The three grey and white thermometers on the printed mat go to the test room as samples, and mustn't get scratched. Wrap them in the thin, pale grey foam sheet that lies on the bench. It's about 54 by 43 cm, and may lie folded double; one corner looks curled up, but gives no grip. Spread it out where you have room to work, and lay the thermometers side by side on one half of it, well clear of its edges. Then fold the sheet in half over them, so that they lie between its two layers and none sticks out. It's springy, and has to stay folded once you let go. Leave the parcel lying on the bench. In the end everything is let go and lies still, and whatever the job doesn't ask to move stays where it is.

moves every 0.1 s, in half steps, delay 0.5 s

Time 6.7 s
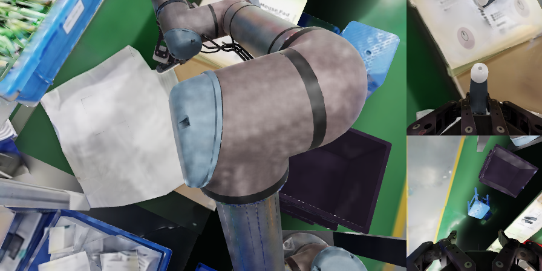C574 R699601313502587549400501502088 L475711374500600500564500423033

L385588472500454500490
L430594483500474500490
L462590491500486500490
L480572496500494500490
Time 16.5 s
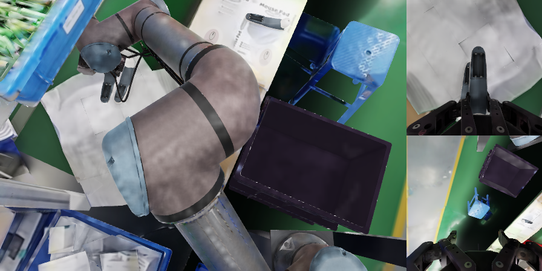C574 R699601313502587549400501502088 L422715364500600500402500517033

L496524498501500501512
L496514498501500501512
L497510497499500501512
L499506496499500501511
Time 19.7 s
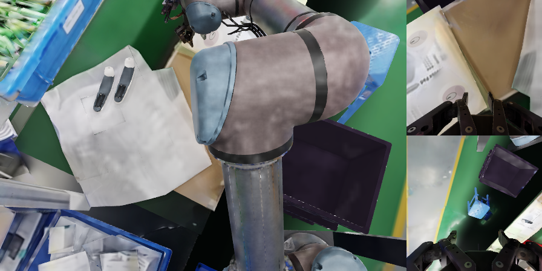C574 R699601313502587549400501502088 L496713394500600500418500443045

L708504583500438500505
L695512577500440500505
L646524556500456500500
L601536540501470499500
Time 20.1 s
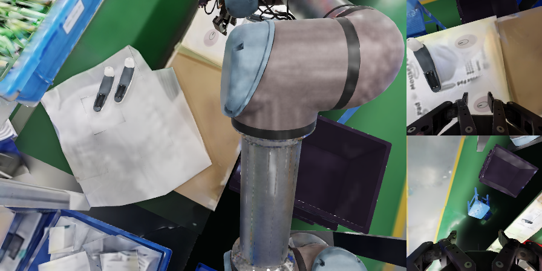C574 R699601313502587549400501502088 L522712405500600500437500423045

L561532523501484499500
L533524513501492499500
L518514508
L510506505
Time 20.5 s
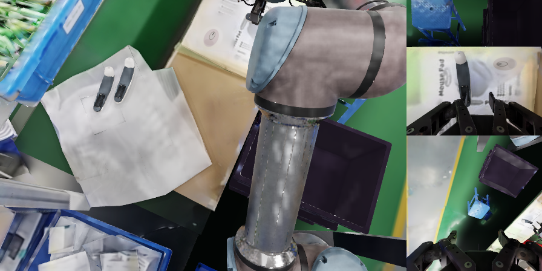C574 R699601313502587549400501502088 L547712415499600500459499409049

L506502503
L503500503
hold
hold
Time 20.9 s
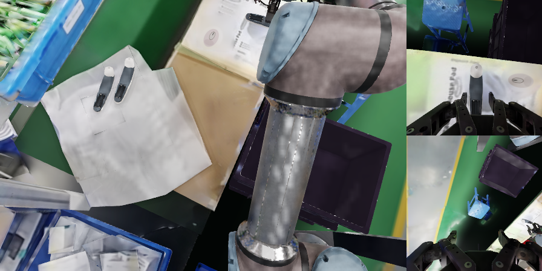C574 R699601313502587549400501502088 L556716419500600500468500405049

hold
hold
hold
L499514501
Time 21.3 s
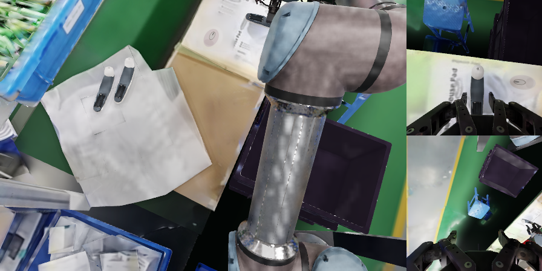C574 R699601313502587549400501502088 L557717419500600500468500405049

L497528503499496501500
L497548503
L497560503
L497562500
L497558500
L499544499500500500460
L499532499500500500460
L499520499500500500460
L499512499
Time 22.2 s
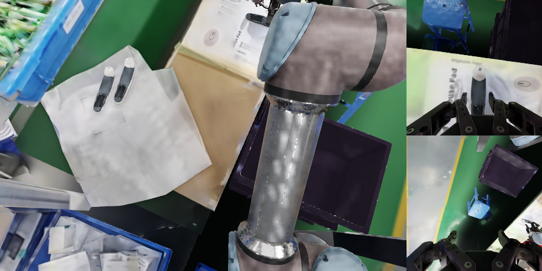C574 R699601313502587549400501502088 L557721420500600500470500405049

L499506499500500500462
L499504499500500500467
L497504497500500500467
L497502497500500500467
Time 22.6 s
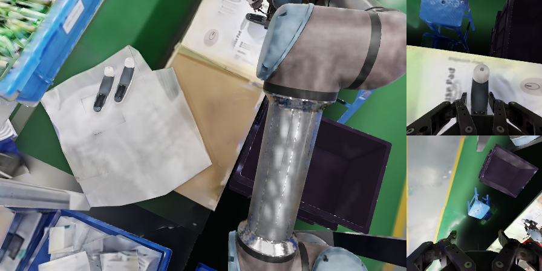C574 R699601313502587549400501502088 L557727420500600500470500405044

hold
hold
hold
hold
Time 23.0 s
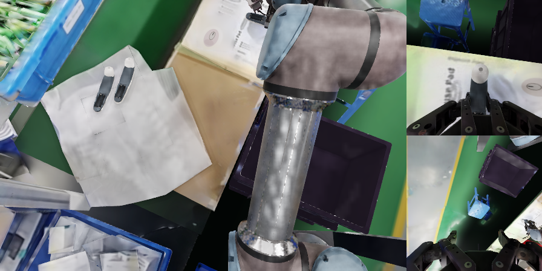C574 R699601313502587549400501502088 L557728420500600500470500405033

L499486499
L499472499
L497432497
L499392499
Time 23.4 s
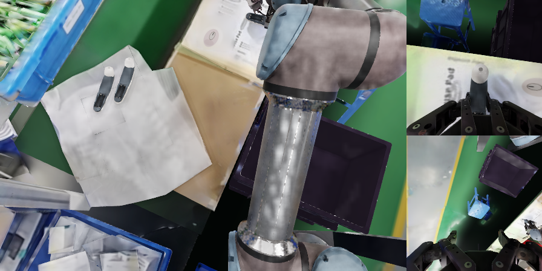C574 R699601313502587549400501502088 L557728420500600500470500405033

L462372485500488500490
L426364470500478500490
L378396449500464500490
L341432429500454500490
L317462418500446500490
L305480410501442499490
L296490407503440500490
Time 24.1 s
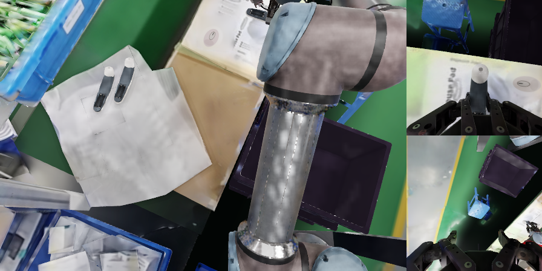C574 R699601313502587549400501502088 L556719419500600500471499404033

L295494405503438500490
L294496404501438501490
L292498405500438500490
L292498405500438500490
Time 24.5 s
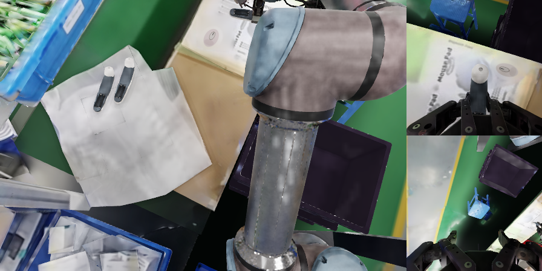C574 R699601313502587549400501502088 L539710411500600499488499401033

L291498404500438500490
L291498404501438501490
L292498405501438501490
L292498405501440501490
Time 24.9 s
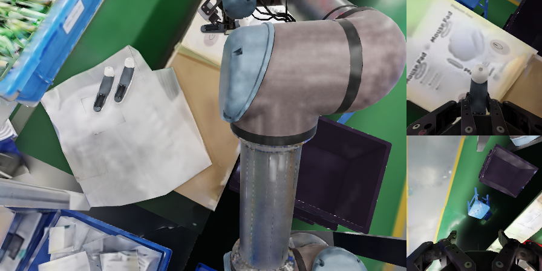C574 R699601313502587549400501502088 L514710400500600500513499401033

L291498404501440501490
L291500404500440500490
L291504404500438500490
L291504404500438500490
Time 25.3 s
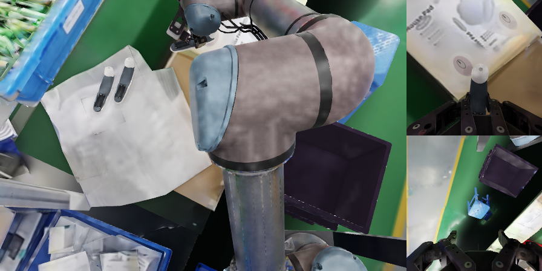C574 R699601313502587549400501502088 L489711389500600499538499407033

L291504404500438500490
L291504404500438500490
L291504404500438500490
L291504404500438500490
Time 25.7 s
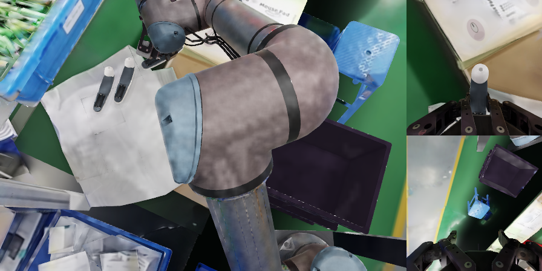C574 R699601313502587549400501502088 L464711377500600500560500420033

L291502404500438500490
L299512407500440500490
L306520409500440500490
L350554431500454500490
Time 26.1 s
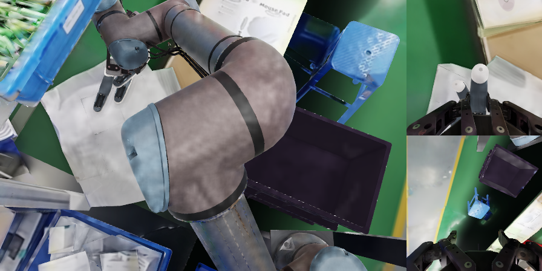C574 R699601313502587549400501502088 L439712366500600500578500438033

L392584450500468500490
L434590469500482500490
L464586484501492501490
L482570492
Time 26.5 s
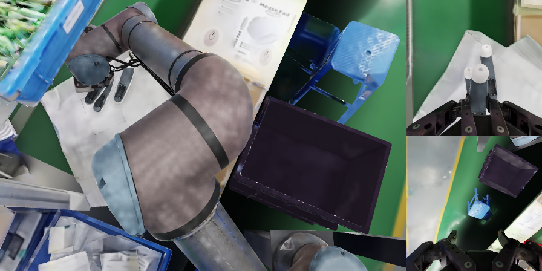C574 R699601313502587549400501502088 L414713355500600500592500460033

L492554497
L496536498500498500514
L499524499500500500512
L500514497500500500512
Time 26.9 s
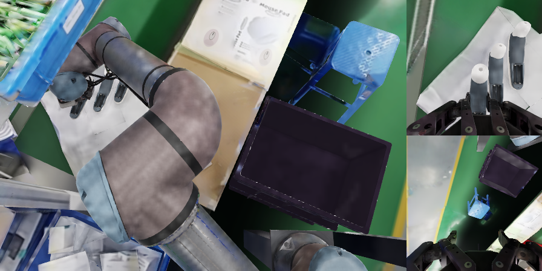C574 R699601313502587549400501502088 L400722347501600499597499474033

L501510499500500500512
L501508499500500500511
hold
hold
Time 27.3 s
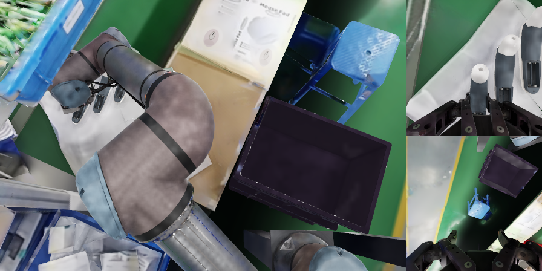C574 R699601313502587549400501502088 L398729347500600500597500475033

hold
hold
L500484500
L500472500
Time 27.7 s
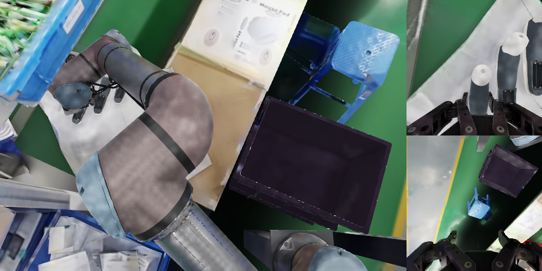C574 R699601313502587549400501502088 L398730347500600500597500475045

L500434500
L500396500
L531390469500510500500
L562392438500518500500
L598422403500530500500
L626450377500538500500
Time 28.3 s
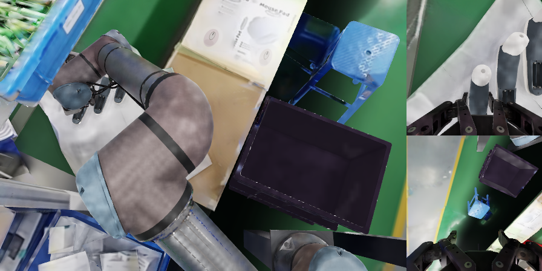C574 R699601313502587549400501502088 L398730347500600500597500475045

L642472362500542500500
L653486353500546500500
L656492347501546501495
L659496345501548501495
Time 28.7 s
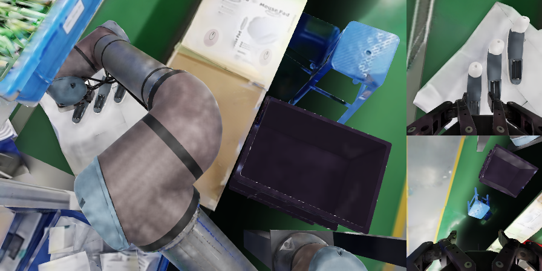C574 R699601313502587549400501502088 L401718343500600500596500472045

L659498345501548501494
L659498345501548501490
L659498345500548500500
L659500345500548500500
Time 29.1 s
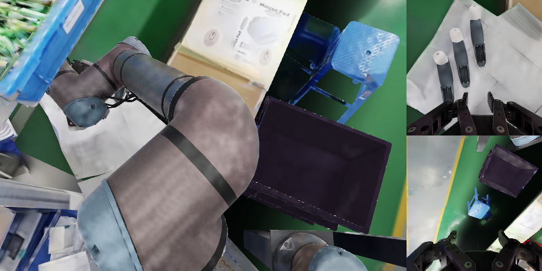C574 R699601313502587549400501502088 L417714328501600499590499457045

L659500345500548500500
L659500345500548500500
L647500355501544501500
L638500366501540501500
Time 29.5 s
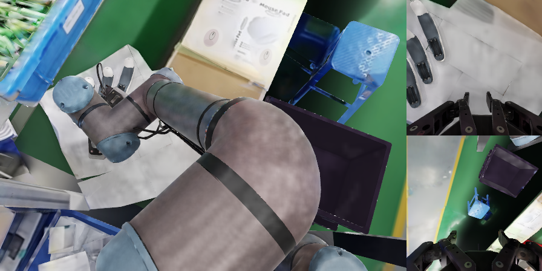C574 R699601313502587549400501502088 L436714309500600500580500440039

L608500393501532501500
L583500419501524501500
L553498449500516500500
L530498470500510500500
